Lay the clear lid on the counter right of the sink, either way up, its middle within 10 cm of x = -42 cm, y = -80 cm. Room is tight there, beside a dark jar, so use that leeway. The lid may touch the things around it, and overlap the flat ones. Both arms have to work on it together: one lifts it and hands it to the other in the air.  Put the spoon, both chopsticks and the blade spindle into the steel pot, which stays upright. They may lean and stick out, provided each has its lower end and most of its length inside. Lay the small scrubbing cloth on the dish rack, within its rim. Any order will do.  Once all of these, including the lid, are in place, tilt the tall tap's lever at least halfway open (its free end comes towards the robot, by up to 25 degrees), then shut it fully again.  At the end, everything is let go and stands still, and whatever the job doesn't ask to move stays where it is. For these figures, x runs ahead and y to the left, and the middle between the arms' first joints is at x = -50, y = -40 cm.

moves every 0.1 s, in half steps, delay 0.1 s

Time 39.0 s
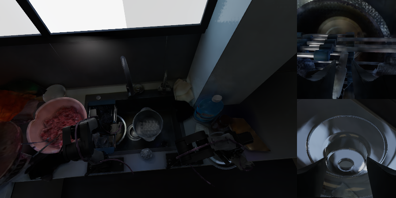C562 R603740289529594482419514443065 L430760323538592510504510401026

hold
hold
hold
hold
hold
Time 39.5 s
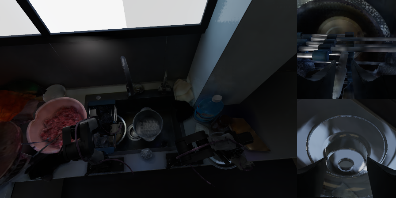C562 R603740289529594482419514443065 L430761323538592511503510401026

hold
L500498496500500498523
L501498494498500500523
L501496494498502500519
L499494494
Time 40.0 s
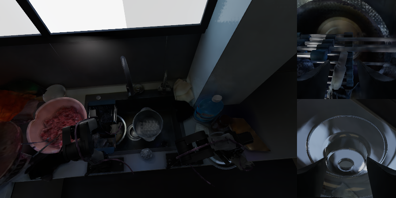C562 R603740289529594482419514443065 L430761323539591511504510401047

L498494496
L498494500
L498494502
L498494504
L496494504
L496494504
L498494504
L498494504
L496494504
L496494504
L498494504
L498494504
L496494504
L494484503504502504500
L494474501506500505500
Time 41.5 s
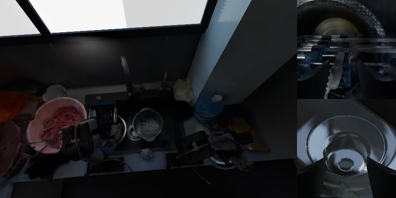C562 R603740289529594482419514443065 L430761321540591509503508400047

L490460501512500505500
L485448505517498506500
L481440512521498508500
L480436520525498511500
L482440522525498511500
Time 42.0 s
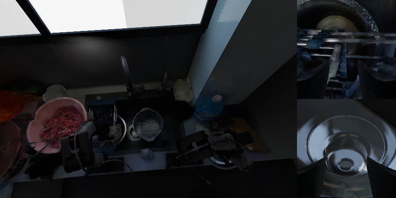C562 R603740289529594482419514443065 L429753319539591515506514401047

L484446522523498510500
L488464519517500508500
L490476515512500505500
L493482513508502505500
L493482513508502505500
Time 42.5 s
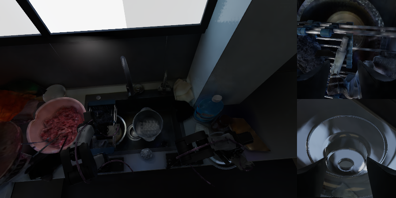C562 R603740289529594482419514443065 L428749320536591522507520402047

L493482513508502505500
L492482515508502505500
L492482515510502505500
L492482515510502505500
L494482515510502505500
